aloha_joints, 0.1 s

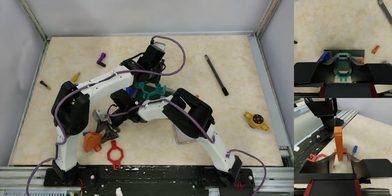R joints 58 129 77 16 -62 -33, 153 198 53, -55 80 -25, 82 57 1, 41. L joints -43 117 95 -27 -17 -18, 408 -28 120, 65 -23 -72, -33 -94 0, 32. Camera -167 -35 953, 49 4 -87, 1 -100 -4
[-0.756, 2.040, 1.666, -0.479, -0.294, -0.316, 0.37, 1.014, 2.247, 1.349, 0.280, -1.087, -0.581, 0.48]

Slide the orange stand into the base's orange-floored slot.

[-0.758, 2.045, 1.666, -0.476, -0.287, -0.314, 0.00, 1.026, 2.267, 1.377, 0.255, -1.105, -0.590, 0.46]
